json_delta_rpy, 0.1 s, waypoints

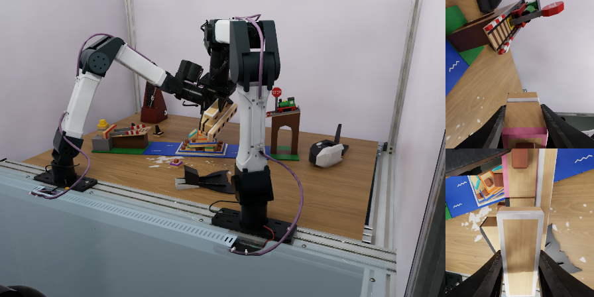R 269 -79 208, 26 22 -94, 2 -97 -22, 31. L 382 -72 179, 2 -97 -23, -25 -23 94, 31. Camera -722 -550 503, 85 38 -37, 41 -91 0

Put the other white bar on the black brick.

{"right": {"position": {"x": 2.5, "y": 1.8, "z": -6.3}, "rotation": {"roll": 0.6, "pitch": 0.1, "yaw": 0.3}, "grip": 0.20}, "left": {"position": {"x": -0.2, "y": 0.8, "z": 1.5}, "rotation": {"roll": 0.2, "pitch": -0.4, "yaw": 0.4}, "grip": 0.20}}
